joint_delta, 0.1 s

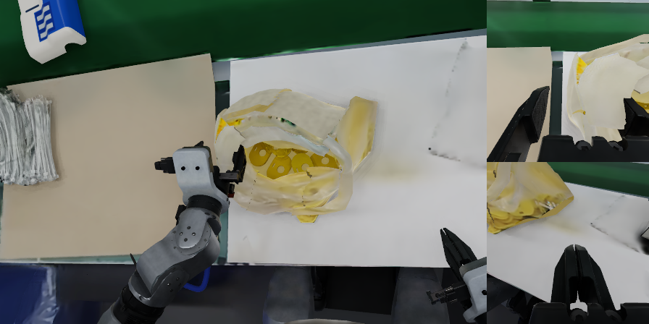R joints 48 -37 10 -41 18 -4 5, 156 -130 80, 84 39 -38, 42 -91 0, 0. L joints 6 57 0 -44 -74 32 43, 282 196 116, 88 1 -48, 3 -100 2, 60. Camera 152 -11 711, 16 27 -95, 5 -96 -26

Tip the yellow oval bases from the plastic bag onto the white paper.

L463477458545507513517499
